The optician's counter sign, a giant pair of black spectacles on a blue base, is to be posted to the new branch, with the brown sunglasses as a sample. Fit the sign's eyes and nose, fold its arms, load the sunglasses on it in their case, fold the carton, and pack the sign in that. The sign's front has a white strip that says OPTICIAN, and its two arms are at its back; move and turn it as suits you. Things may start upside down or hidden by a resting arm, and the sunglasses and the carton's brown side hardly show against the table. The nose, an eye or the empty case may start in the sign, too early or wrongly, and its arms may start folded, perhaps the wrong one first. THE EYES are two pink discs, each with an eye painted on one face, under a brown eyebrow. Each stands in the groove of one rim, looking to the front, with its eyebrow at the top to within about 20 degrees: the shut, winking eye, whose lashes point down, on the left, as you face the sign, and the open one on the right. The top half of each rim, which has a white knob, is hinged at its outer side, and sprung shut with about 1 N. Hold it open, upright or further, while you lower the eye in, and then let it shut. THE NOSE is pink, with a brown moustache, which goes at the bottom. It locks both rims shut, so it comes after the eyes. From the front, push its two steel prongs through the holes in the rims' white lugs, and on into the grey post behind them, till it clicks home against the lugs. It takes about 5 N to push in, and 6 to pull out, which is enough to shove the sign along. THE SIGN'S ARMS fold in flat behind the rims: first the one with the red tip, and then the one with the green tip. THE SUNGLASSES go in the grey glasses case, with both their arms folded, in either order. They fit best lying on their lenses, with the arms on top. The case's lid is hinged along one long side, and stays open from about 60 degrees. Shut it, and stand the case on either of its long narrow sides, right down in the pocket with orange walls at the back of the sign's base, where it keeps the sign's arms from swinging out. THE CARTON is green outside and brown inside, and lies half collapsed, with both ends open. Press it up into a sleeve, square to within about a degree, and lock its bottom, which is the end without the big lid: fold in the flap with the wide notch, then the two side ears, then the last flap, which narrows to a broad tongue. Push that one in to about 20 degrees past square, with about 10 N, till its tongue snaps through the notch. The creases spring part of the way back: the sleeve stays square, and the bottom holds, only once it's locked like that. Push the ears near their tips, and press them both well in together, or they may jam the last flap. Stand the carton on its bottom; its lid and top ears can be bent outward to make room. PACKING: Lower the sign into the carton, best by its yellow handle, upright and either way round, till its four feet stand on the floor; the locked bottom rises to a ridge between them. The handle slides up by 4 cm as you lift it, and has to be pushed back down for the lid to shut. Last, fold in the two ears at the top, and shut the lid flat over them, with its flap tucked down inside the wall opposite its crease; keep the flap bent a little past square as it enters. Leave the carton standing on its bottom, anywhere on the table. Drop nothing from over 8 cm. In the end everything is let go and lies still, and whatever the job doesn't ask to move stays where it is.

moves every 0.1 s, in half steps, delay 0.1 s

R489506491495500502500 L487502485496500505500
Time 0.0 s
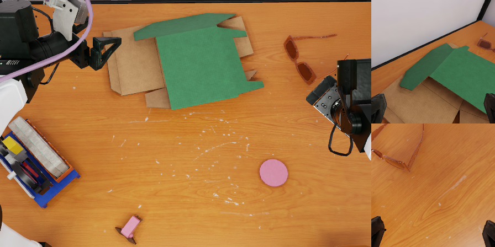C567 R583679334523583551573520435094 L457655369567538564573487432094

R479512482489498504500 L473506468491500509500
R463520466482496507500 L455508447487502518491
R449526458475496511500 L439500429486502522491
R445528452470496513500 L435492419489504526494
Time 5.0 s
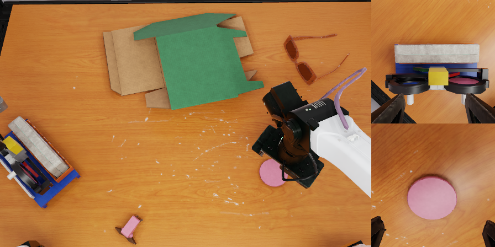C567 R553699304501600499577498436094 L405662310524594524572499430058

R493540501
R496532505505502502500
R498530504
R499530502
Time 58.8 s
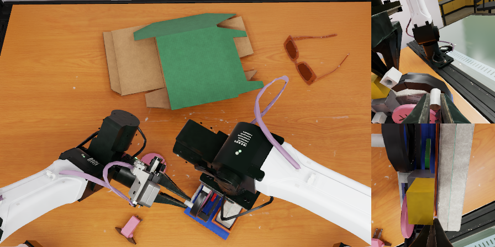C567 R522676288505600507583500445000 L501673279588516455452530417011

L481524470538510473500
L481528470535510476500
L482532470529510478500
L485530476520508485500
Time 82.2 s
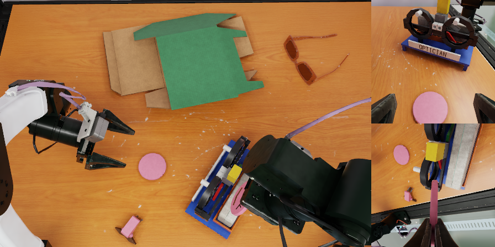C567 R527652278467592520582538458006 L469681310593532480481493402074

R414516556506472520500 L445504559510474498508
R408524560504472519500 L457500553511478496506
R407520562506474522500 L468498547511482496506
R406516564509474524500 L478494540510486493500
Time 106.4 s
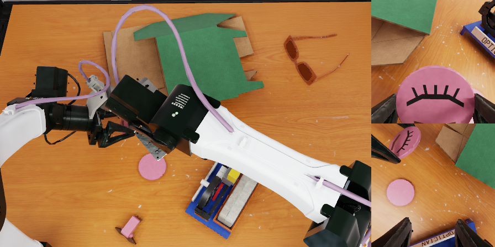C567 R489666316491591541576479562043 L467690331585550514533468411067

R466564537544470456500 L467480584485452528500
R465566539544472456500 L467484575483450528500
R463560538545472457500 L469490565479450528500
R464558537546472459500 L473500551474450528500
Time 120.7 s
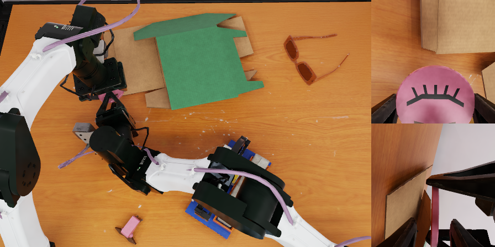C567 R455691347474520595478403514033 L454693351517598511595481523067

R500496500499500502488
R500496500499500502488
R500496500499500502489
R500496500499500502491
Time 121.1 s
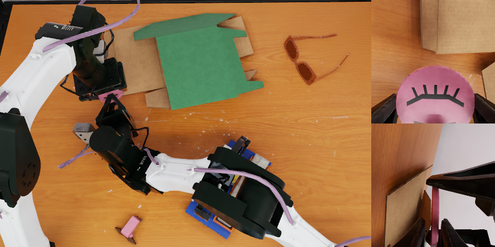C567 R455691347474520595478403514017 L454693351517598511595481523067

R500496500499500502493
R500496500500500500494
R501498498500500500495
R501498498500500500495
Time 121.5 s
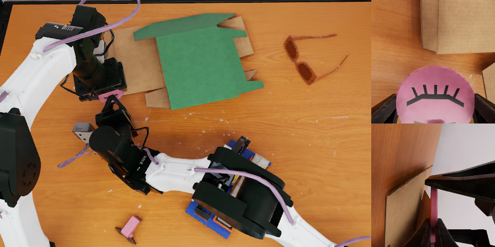C567 R455691347474520595479403514006 L454693351517598511596481523067

R500498500500500500495
R500498500500500500504
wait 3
L500498500502500501526
L500498500502500501526
L500498500502500501519
R500496500
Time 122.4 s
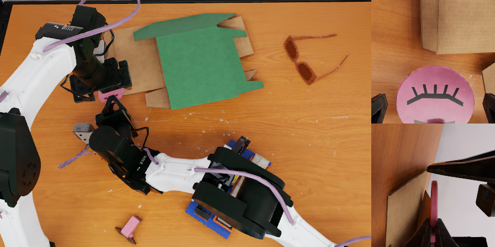C567 R455692347474520594478403515006 L454693351517598511596481523092

R500494500
R500494500
R500494500 L495482496
R500494500 L492464492
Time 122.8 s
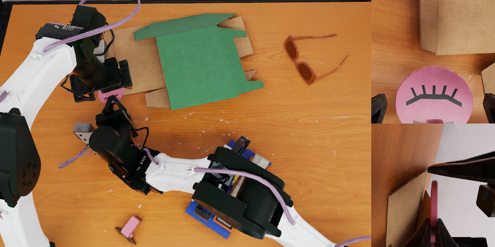C567 R455692347474520594478404515006 L454693351517598511596481523092

R500494500 L489448491
R500494500 L487432490
R502494501 L488442488
R500496500 L489458486
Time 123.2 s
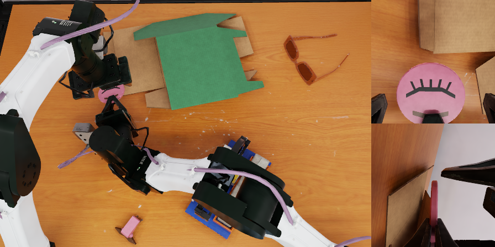C567 R455692347474520594478404515006 L454689352517598511596481523092

R502496501 L489472484
R500494500 L490480487
R502494501 L491480490
R500494500 L492480492
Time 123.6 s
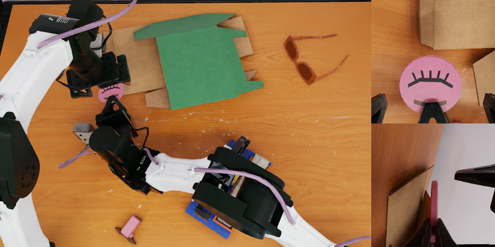C567 R455692347474520594478404515006 L454687351517598511596481523092

R502494501 L492480492
R500494500 L492480494
R502494501 L492480494
R500494500 L492480494
R502494501 L492480492
R500494500 L492480492
R500494500 L493480495
R500494500 L493482497
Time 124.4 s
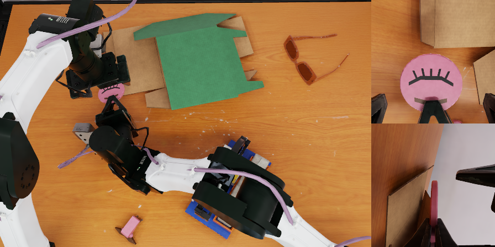C567 R455692347474520594478404515006 L454686350517598510596481523092

R502494501 L495484498
R502494501 L495484498
R502496501 L495484498
R500496500 L495484498
R500494500 L495484498
R500494500 L495484498
R500494500 L495484498
R502496501 L495484498
R502494501 L495484498
R502494501 L495484498
R500494500 L495486498
R500494500 L494488499
R500494500 L496494500
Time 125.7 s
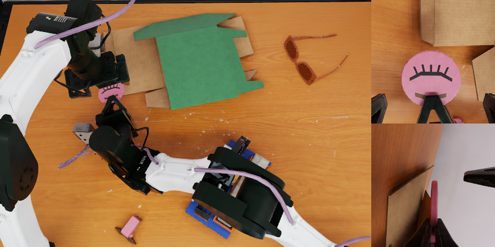C567 R455692347474520594478404515006 L454685350517598511596481522092

R502494501 L495500502
R502496501 L496502500
R500496500 L496502500
R500496500 L491476496
R500494500 L486448492
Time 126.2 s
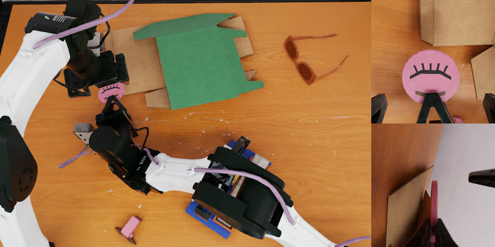C567 R455692347474520594478404515006 L454684350517598511596481522092

R500494500 L473434477507510499500
R500496500 L463436460516518498500
R500496500 L453458438522530499500
R502496501 L451480428527538499500
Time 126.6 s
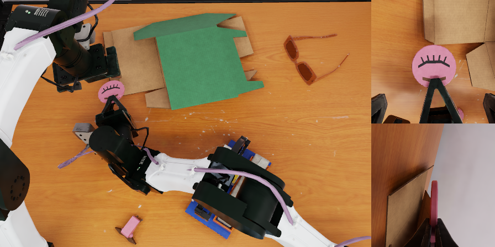C567 R455692347474520594478404515006 L450673347517597517596480518092

R502496501 L455496439534544498500
R500496500 L461502450537548495500
R500496500 L466500459540550494500
R500496500 L469496460543552493500
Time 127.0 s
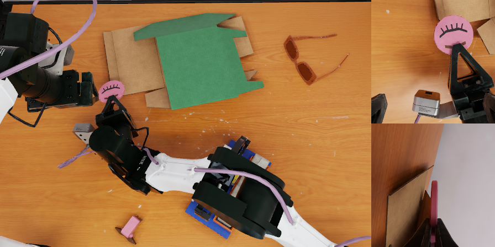C567 R455692347474520594478404515006 L440669333520594527598479499092

R513484501495498498500 L472496459543554493500
R522472499489494495500 L474496456540556494500
R541452496477490488500 L476496456540556494500
R561440496469486482500 L479498458538556493500
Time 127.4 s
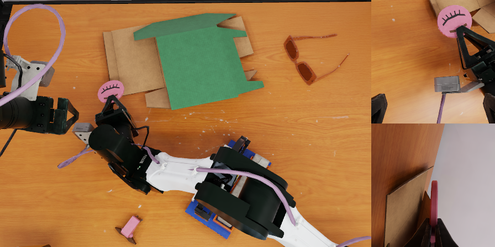C567 R455689346473523593478404517006 L432666324528587541595481476092

R556456496469488482500 L491504470529546493500
R562472493465484476500 L495502467528548491500
R562498484457482468500 L494504460526550490500
R555524480458482466500 L498508460521544487500
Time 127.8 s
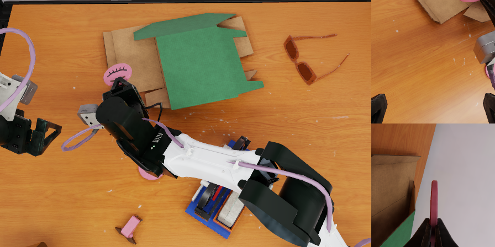C567 R463673348469532589475406525006 L426664318535580549589487457092

R560510478457482468500 L495506452523544488500
R561488481456480470500 L501504448525548487500
R549480482463482475500 L503504453522544486500
R556464483462482477500 L512506457523544482500
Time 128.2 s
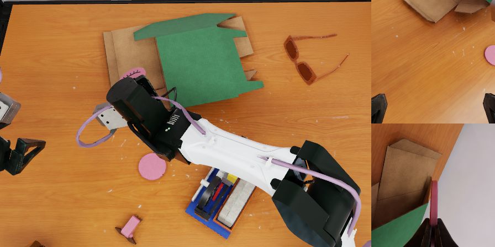C567 R472671347468552579461416539006 L420662312542574553582494443092

R563466477461480474500 L528506462526550481500
R555484474464480473500 L532508473520542478500
R569490467463480470500 L547512482522542475495
R578496458461480470500 L569514491524542471495
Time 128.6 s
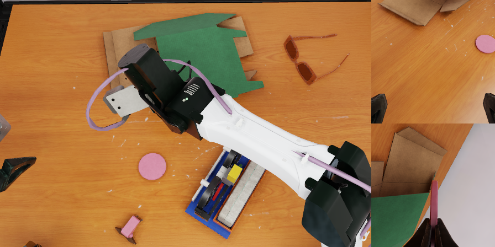C567 R478662347467562571456423547006 L419662306550569552572501430092

R569502458464482473500 L569514498519536471495
R577502453467484476500 L577514504520534470492
R583506447468484477500 L581512510520534470495
R585512441470484480500 L582514512518532469500
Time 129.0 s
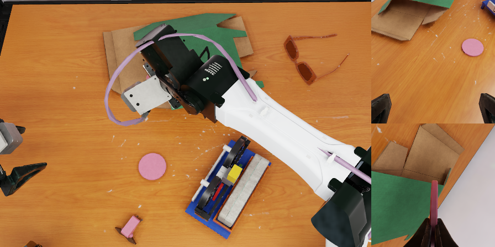C567 R489658344470575559447436555006 L428663305563561548557506418083

R590516439470486480500 L578510517522530470493
R594528436470486480500 L574508520524528471495
R595542433468486477500 L575508518524528471495
R571546444472488479500 L557504514516520474500
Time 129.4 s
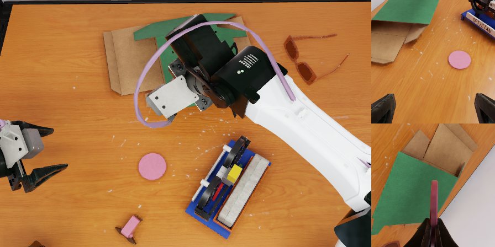C567 R502655338471581551443443559006 L439666306575553541542510410076

R571544444471488481500 L557502514516520474495
R573542445471488483500 L559504515514520473495
R587544436469488482500 L573510513513526471495
R574536445474490484500 L560506509508520473500
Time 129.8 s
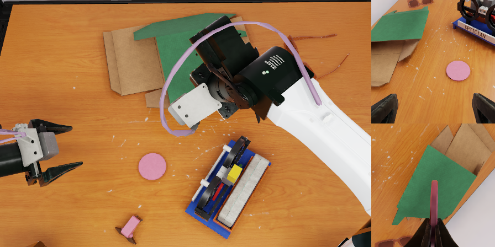C567 R512656333474586543440451563006 L447667307581546536531518407071

R572532442474488484500 L556504512508520473493
R571536439471486483500 L559506511508520473494
R584544434467486481500 L571512507508528471500
R572542442469488482500 L558514506503522473500
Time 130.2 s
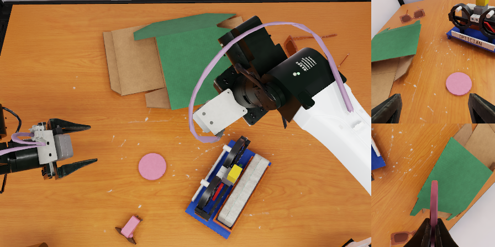C567 R523656328477590538438457565006 L455668308587540530521526406064

R572540436468488484500 L557512510505522474495
R572538431466484483500 L561512510507526475495
R579542426463484484500 L572514506508530473495
R573550419459480480500 L583518504510536474492
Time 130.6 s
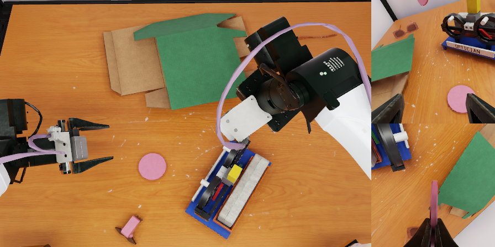C567 R533657323481593531435464567006 L463669310591534523511532406059

R558558410455476478500 L590520505512540473495
R536556418458474481500 L573514504511534476500
R514566414454470480500 L574516502513536475493
R499570412453466482500 L574516500515538476495
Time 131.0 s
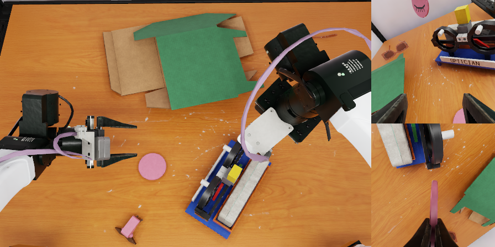C567 R541660316486597519429476567006 L475672312596526509498540408052

R494564421457470483500 L565516496510534478495
R492564424457472483500 L573520493512538479493
R492562433460476482500 L575510498516540479495
R497558442463480484500 L564506498515536480500
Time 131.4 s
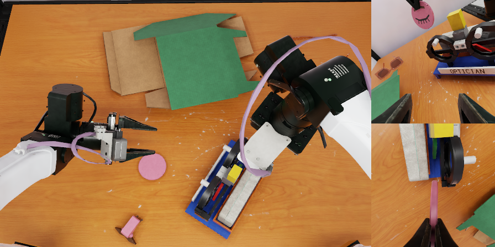C567 R540664309488599510423484561006 L484675312598520499489547412044

R500550450467484485500 L573508497515540480493
R507540459471488487500 L570510496517540481495
R508534462474490489500 L562510494514536482495
R508534462474490489500 L559516489514536484493
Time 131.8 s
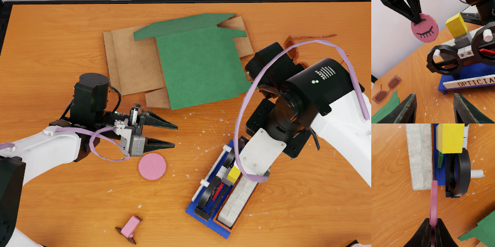C567 R539666307490599505419489558006 L496675315598515484478557421036

R507534464474490490500 L548518486511532485495
R507534464474490489500 L544518489510530487500
R507534464474490489500 L540520485507528488500
R509534465474492489500 L530524482504526491500
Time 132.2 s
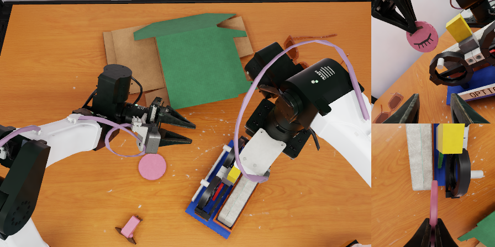C567 R539666307490599505419489558006 L505675316596512474473566430030

R507534464474492489500 L523524482499524493495
R507534464474492489500 L519528482495522496495
R509534465474492489500 L516530479491520496500
R508534466474492489500 L514532478491518496500
